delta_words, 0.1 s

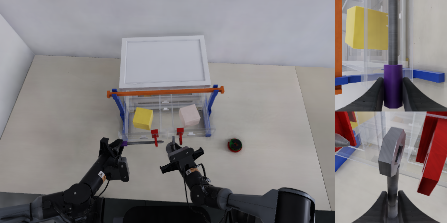R 26 797 212, -36 50 79, 91 0 42, 10. L -168 734 204, 31 50 81, 3 85 -53, 19. Camera 937, 0 91 41, 100 0 0

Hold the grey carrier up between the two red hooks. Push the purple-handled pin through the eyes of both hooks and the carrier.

R right 0 close 10 L right 7 up 3 away 1 tipaway 0 close 19
